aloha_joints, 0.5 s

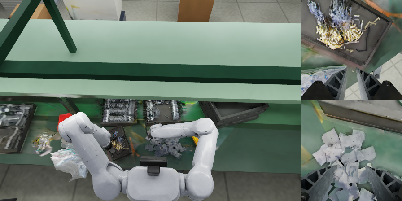R joints -4 -71 -33 -99 144 10 -57, 384 -16 61, 28 -1 -96, 27 -96 9, 48. L joints 136 61 -77 -123 -109 11 -1, 247 317 104, 0 1 -100, -63 -78 0, 15. Camera -103 -2 1382, 52 3 -86, 4 -100 -1
[2.372, 1.057, -1.343, -2.146, -1.910, 0.196, -0.024, 0.19, -0.068, -1.237, -0.574, -1.728, 2.521, 0.174, -0.995, 0.59]

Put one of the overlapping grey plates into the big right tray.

[2.372, 1.057, -1.343, -2.146, -1.910, 0.196, -0.024, 0.20, -0.117, -1.265, -0.542, -1.759, 2.583, 0.030, -1.068, 0.57]
